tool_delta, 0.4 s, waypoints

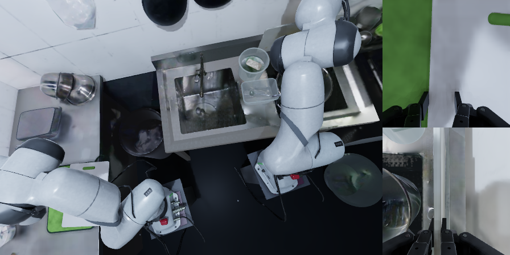R 494 856 784, -15 98 9, -12 -11 99, 10. L -814 997 -71, 10 99 2, 99 -10 11, 42. Camera 1024, -12 96 27, 99 12 0

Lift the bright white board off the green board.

R501499499501499500523 L503519459
